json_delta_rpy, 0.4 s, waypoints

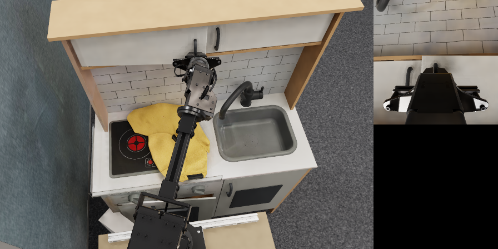R 334 -107 339, 79 -9 -61, 11 99 0, 7. Camera -134 -13 859, 50 -8 -86, -16 -99 0

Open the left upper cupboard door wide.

{"arm": {"position": {"x": -56.3, "y": 19.9, "z": 0.3}, "rotation": {"roll": -0.4, "pitch": -1.4, "yaw": 0.7}, "grip": 0.00}}
